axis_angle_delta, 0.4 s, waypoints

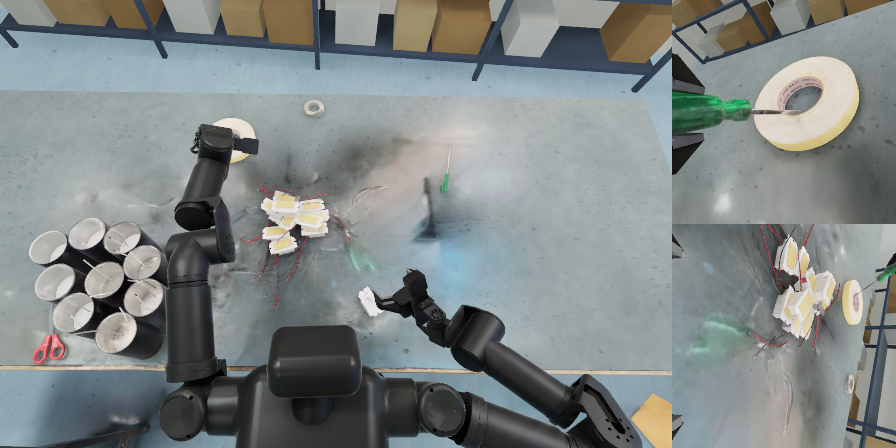R 316 -191 140, 70 46 -54, 54 -84 0, 107. L 748 367 195, 54 40 -74, -83 11 -55, 31. Camera 16 -32 1132, 43 -1 -90, 1 -100 1

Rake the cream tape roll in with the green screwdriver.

right position: 0.0 0.0 0.0; gripper: 10.6
left position: -4.5 0.3 0.8; rotation: -0.06 0.98 0.16 5.2; gripper: 0.0
